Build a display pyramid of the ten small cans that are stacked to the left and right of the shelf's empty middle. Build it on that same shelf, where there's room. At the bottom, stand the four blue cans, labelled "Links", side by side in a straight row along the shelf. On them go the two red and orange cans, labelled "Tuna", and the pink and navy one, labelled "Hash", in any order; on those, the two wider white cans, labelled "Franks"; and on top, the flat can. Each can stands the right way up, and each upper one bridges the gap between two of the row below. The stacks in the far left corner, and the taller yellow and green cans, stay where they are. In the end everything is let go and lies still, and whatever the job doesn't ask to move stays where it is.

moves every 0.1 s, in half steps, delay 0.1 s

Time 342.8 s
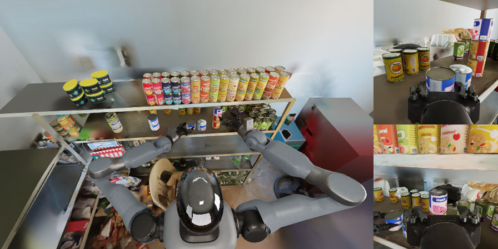C548 R551689438462523590592501538083e635654300 L501723445557523579581503441065e385683336

hold
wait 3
R495504515 L504508501
R489508529 L508516501
R482514546 L510522500
R476518559 L506524501
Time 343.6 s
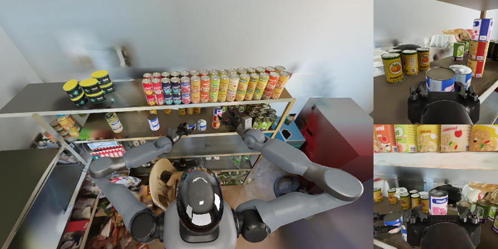C548 R549690442462523590592501538083e633651304 L502723445557522579581503441065e386683337

R478518557 L502518500
R483516550 L500514500
R490510533 L500506500500502500514
R495506519 L500506500500502500514
R498502510 L500506500500500500511
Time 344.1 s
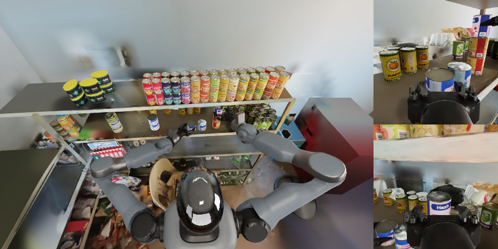C548 R545693453463524590592501538083e626645316 L502725445557522579581503441071e386684337

R497502504 L498506500
R498500502502500500460 L493506491
R498500500500500500460 L489504484
R498502500500500500471 L471498467
R500502500500500500485 L458494452
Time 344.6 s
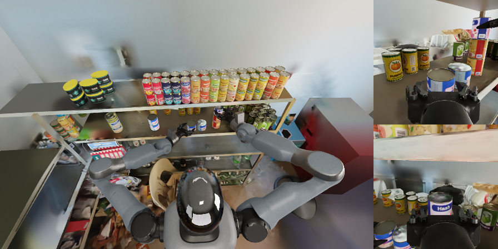C548 R545693454463523590592501538059e625645317 L500724443557521580581503441078e384684334

R494492499500498500485 L431490452498496502515
R488482498500498500485 L413484452498492502515
R456472494 L397480462498486500510
R426464491502498500490 L394480467498484500500
R403482485502492500490 L391482475498482502500
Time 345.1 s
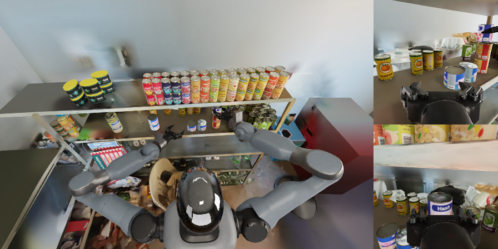C548 R539690454463524590592501538059e623643320 L477718434549521584586504449093e372682315

R405506488500492500490 L388480481498480502500
R409546488500490500490 L387478487498478500500
R407570488502490500490e464516565 L386478490498478500500
R425584489498494500490 L391478497498482500500
R433570488498494500490 L392478504498486500500
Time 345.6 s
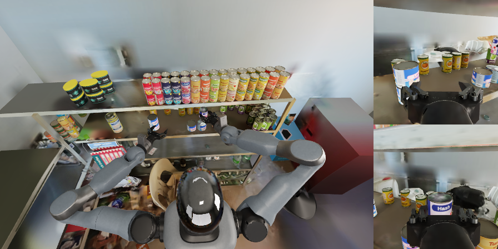C548 R516699451457523587590501544059e613641332 L447711431532522592594504466093e365683294

R456542494 L407484510498490500500
R472526495 L421488513500494500500
R486506500 L450496510
R494498499 L464502508
R498494502 L485504504
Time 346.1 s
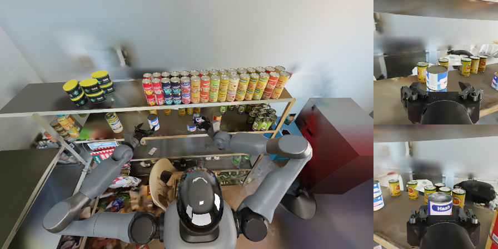C548 R508709450455524586589501546059e607643339 L428706433527521594596504472093e364685285

R498494502 L492506501
R500494502 L500508500
R500492502 L500508500
R500492502 L500508500
R498494500 L502510498
R498494500 L502510498
R498494500 L502508498
R498494500 L502508498
R498494500 L502510498
R498494500 L502510498
R500496500 L502508498
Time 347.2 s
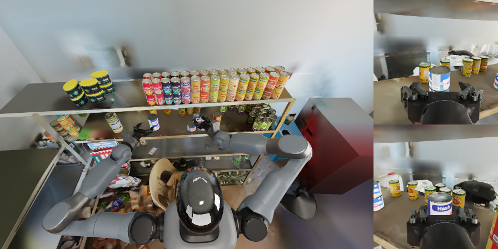C548 R508708450455524586589501546059e607643340 L427706433526521594596504472093e364685285

L502508498
L502510498
L502510498
L502510498
L502508498
L502508498
L502508498
L502508498
L502508498
L502506500
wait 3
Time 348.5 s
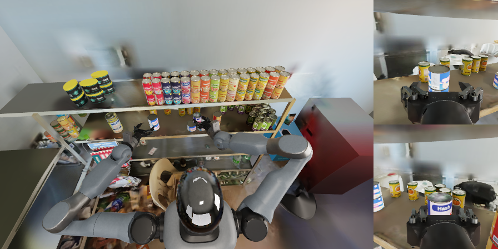C548 R508708450455523586589501546059e607643340 L427706433527522594596504472093e364685286

hold
R498506500 L504506515
R498514500 L507510528
R498524500 L510514546
R500526500 L512516561
R500520500 L511516557
R502512500 L506514550
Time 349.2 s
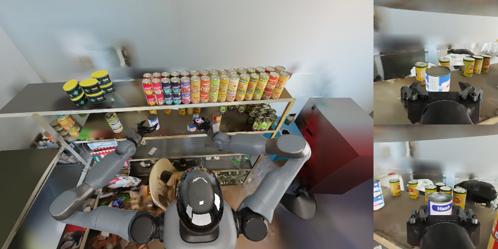C548 R507711450455523586589501546059e607644341 L431710443528522594596504471093e365683296

R502508500500500500514 L500510535
R500506500500500500510 L499506520
R502508500498500500507 L496502510
R502508500 L499500504
R508506489 L498498502500498500460
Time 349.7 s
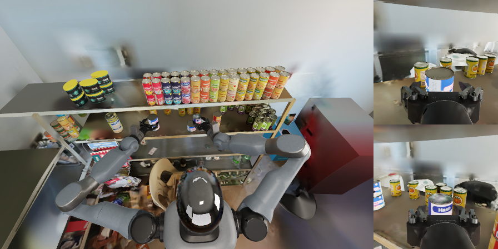C548 R507711450454522586588501547068e608644340 L432711449527522594596504471093e367682302

R512502480 L498498502500498500460
R530500458498500500515 L500498502500500500471
R547496441498502498515 L500498500500500500489
R580496439498506498510 L504490499500500500489
R601496442498506500500e590536400 L508482499500500500489
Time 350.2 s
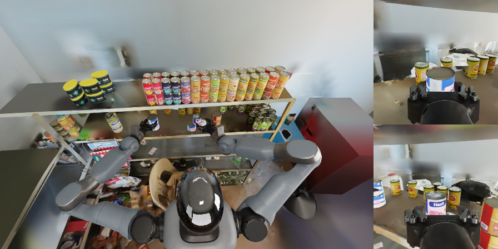C548 R516708442456522587589500545081e616645331 L432712450526523594596503472065e367682303

R620498464496508501500e591556394 L535472498500504500490
R623494483496510501500 L560462496502506498490
R607492502498508500500 L591468491504514499490
R587496513 L610484488502522500490
R562500517500504500500 L618508488502528500490
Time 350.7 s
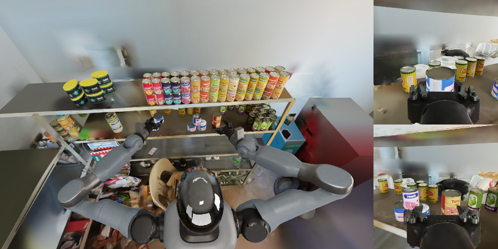C548 R543705436461523589592501540082e634656308 L446708448533524591594503465065e369681307

R544502514 L614528489502530498490
R518506503 L601548489500526498490
R510506502 L595550492502524500490
R502508498 L580542494502516500490
R502510498 L562534496500508500490
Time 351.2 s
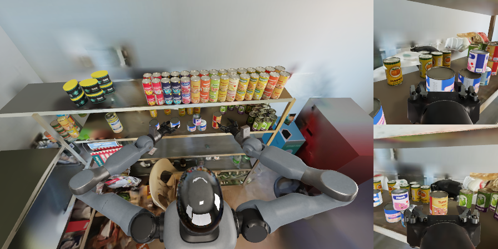C548 R551704438462522590592501539082e636660304 L474718444555523580582503443065e373681319

R502510500 L539518499
R500510500 L524508500
R500510498 L510498502
R500510498 L506494501
R502510498 L500492502
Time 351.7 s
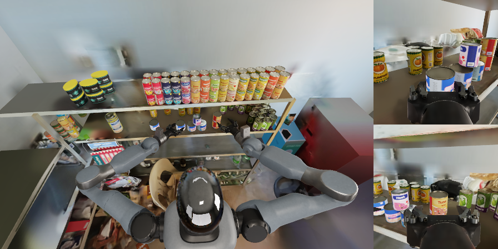C548 R551704438462522590592501539082e636660304 L482723443557524579581503441065e376683324

R502510498 L500492502
R500510498 L500490502
R500510500 L500490502
R500510498 L500492502
R500510498 L500492502
R500510498 L500490502
R500510498 L500490502
R500510498 L500492502
R502508500 L500492502
R500506500 L500490502
L500490502
L500492502
